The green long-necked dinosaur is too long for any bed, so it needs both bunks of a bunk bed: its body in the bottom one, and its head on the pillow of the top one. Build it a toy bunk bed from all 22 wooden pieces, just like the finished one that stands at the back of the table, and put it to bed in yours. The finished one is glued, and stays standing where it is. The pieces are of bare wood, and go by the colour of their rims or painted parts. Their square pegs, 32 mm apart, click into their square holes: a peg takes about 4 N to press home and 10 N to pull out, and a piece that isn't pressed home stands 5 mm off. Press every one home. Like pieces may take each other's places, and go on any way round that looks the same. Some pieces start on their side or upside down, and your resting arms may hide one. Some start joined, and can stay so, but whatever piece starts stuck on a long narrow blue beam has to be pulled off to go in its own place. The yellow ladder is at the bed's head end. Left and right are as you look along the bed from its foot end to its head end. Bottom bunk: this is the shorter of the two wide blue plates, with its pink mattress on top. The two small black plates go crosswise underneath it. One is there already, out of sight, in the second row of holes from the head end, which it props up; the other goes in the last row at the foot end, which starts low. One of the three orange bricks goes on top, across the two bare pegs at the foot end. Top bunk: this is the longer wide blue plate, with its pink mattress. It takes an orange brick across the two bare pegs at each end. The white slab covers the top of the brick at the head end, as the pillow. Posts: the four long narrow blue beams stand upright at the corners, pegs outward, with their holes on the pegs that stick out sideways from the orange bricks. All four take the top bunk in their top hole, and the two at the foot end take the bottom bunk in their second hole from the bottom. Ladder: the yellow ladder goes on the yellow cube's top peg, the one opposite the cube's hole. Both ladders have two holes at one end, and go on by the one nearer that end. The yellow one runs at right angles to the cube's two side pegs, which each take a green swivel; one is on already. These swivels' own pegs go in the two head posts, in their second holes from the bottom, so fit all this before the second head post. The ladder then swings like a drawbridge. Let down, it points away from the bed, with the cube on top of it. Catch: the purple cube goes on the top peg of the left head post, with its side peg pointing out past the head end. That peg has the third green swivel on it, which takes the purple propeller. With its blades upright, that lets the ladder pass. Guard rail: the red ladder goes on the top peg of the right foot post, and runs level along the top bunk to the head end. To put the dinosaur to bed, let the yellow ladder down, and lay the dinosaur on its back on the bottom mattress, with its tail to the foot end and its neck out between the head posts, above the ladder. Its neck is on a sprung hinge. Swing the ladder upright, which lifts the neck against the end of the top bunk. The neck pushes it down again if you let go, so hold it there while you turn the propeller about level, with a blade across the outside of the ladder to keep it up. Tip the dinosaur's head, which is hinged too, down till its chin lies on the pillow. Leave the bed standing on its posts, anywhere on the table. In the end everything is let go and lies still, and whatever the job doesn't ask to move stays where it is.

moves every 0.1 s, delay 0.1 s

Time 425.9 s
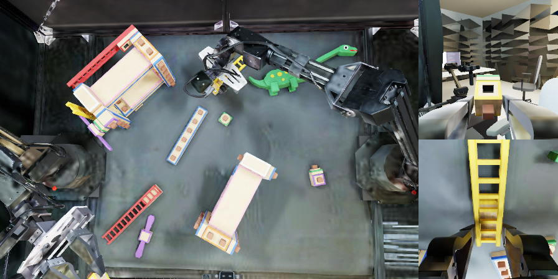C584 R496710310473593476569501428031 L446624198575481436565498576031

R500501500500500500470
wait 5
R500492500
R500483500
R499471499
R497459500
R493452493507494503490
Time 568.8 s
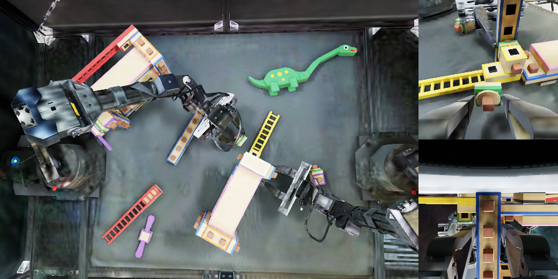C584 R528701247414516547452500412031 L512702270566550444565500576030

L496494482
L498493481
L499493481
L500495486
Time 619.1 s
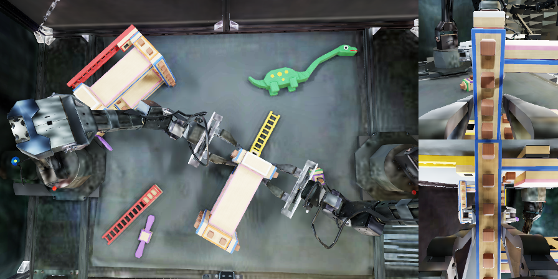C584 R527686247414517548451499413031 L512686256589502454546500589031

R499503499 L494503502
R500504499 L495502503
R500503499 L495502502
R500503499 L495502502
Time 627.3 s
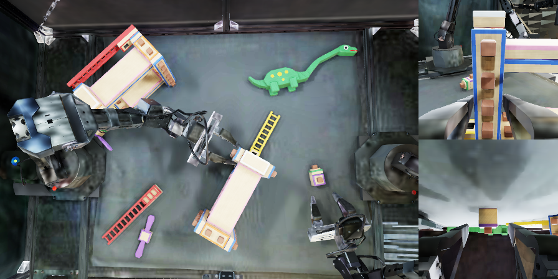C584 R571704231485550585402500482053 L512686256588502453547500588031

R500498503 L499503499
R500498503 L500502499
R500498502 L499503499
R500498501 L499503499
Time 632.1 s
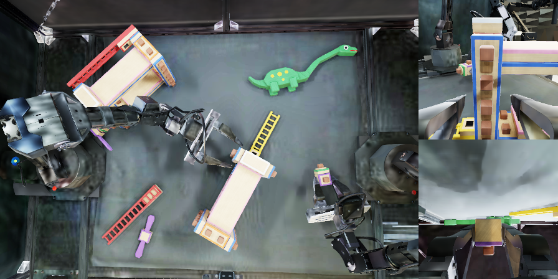C584 R569698244485548587401499483031 L509683258587504452548500588053

R499497498 L481464512
R499498498 L482460513500498498500
R499497498 L484457513500497498500
R499498498 L488464510501497498500
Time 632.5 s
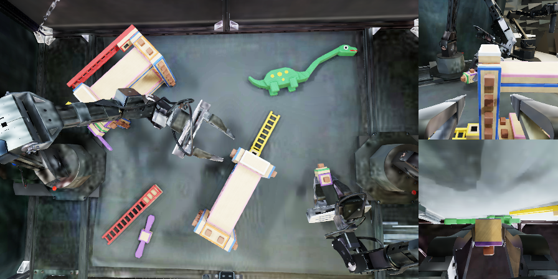C584 R569698244485548587401499483031 L503671262588504453547500588053

R499499498 L496463509501496497500
L503461509501495496500
L507457510502494495500
L510453510501493495500
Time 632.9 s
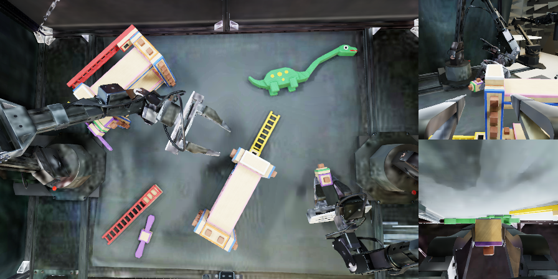C584 R569698244484548586402499483031 L503661265591503458542497591053

L512450507500493494500
L513448504499493494500
L509460500499495495500
L511463493496495497500
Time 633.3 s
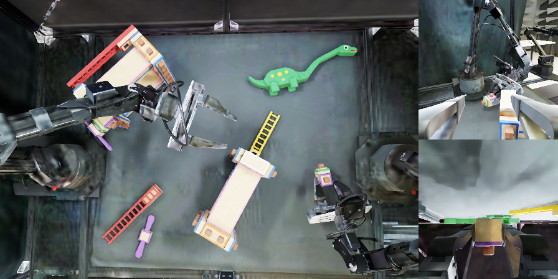C584 R569698244484548586402499483031 L506648268594500466534495594053

L514462486492494499500
L516458482490494500500
L516465473486495502500
L515472467483495505500
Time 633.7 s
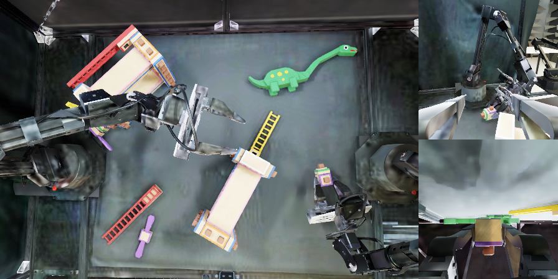C584 R569698244484548586402499482031 L511640263596499472528505596053

L510480474488497503500
L508485470488498505500
L507488468485497507500
L504488473488498505500
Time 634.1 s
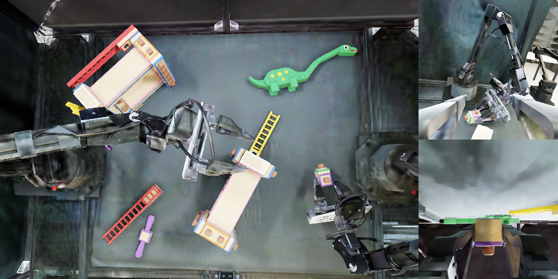C584 R569698244484548586402499482031 L515637253597504478520526594053

L501489468488499505500
L500491467486498507500
L500492473489499505500
L498493467489500506500
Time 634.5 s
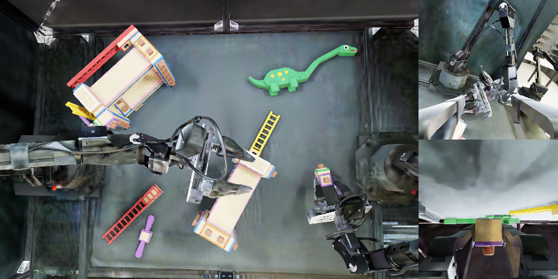C584 R569698244484548586402499482031 L515638243597510479515540590053

L495494466487499508500
L496492471490500506500
L493493467490501507500
L491495466489500508500
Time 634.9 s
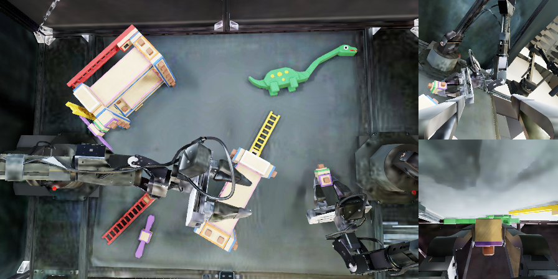C584 R569698243484548586402499482031 L514640233596518478509554584053

L491494470491500506500
L488495466491500507500
L486497465490500509500
L487496470491500508500
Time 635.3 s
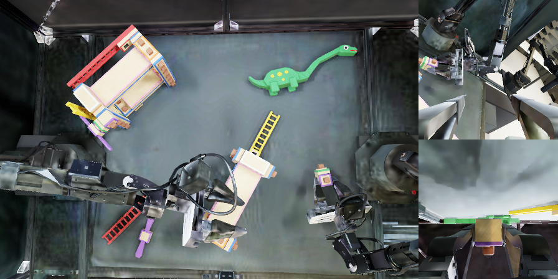C584 R569698243484548586402499482031 L510643221593529477498566575053

L484498467492500507500
L489493480495501505500
L486494477493502507500
L486495476492502508500
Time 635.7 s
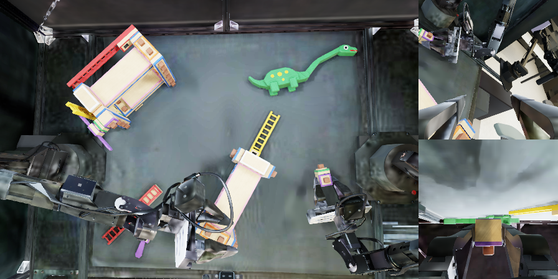C584 R569698243484548586402499482031 L506645213590536475491570571053

L481498470490501511500
L476500464489501512500
L476499466491501511500
L474499469492501510500
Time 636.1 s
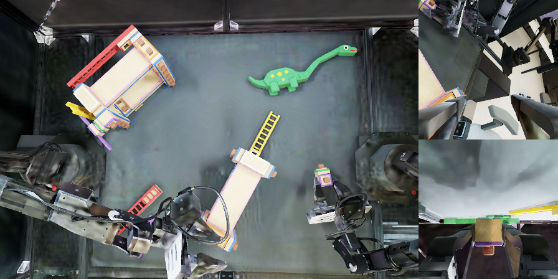C584 R569698243484548586402499482031 L498649202583547471479575563053

L473499470493501511500
L472499470493501511500
L469500470494502511500
L468500472494502511500
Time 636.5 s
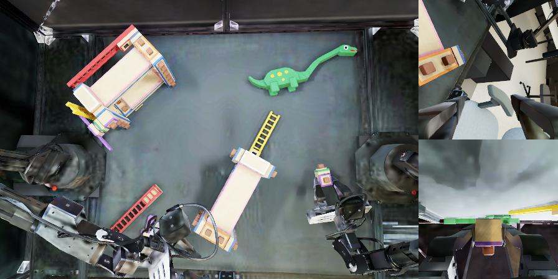C584 R569698243484548586402499482031 L490652194576556467469576557053

L467499472495501511500
L478497480496501507500
L477496481497501507500
L473498481497501509500
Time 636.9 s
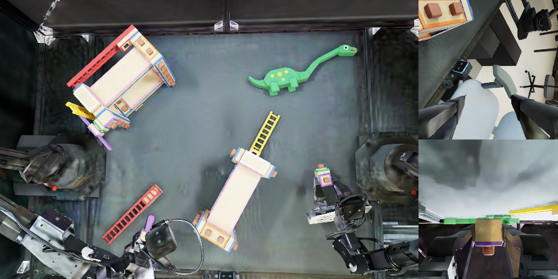C584 R569698243484548586402499482031 L479655186566566464457573554053

L466499478496502511500
L475497482497502507500
L474498485498501508500
L470500486498500510500
